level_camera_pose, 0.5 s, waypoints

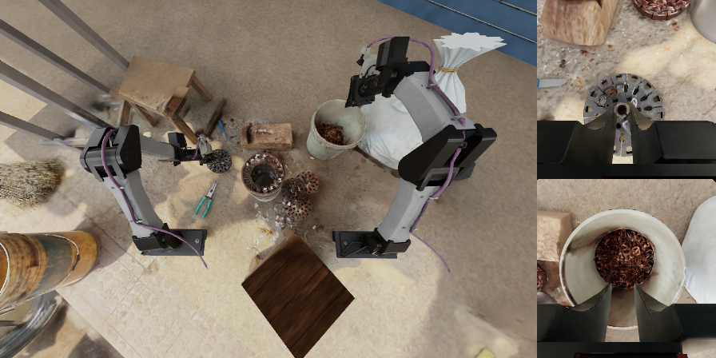R 348 546 463, -7 84 54, 99 0 13, 30. L -289 773 316, 80 53 29, 29 8 -95, 15. Camera 884, 0 97 24, 100 0 0
R587637366493584554599500513030 L428693329580553529529508405015

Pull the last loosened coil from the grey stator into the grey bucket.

L428694329579554529529508405027
